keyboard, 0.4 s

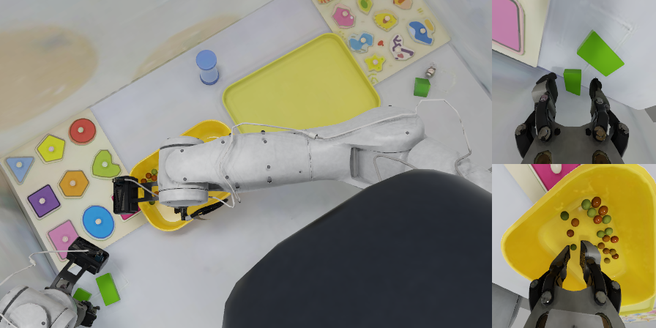R -137 1006 133, -17 98 -1, -6 -1 100, 18. L -328 1007 -84, -6 100 3, 88 7 -48, 56. Camera 1025, 0 98 19, 100 0 0

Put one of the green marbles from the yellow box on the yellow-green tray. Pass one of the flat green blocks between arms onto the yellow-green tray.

R> d1 w1 x12 L> f1 q1 x38
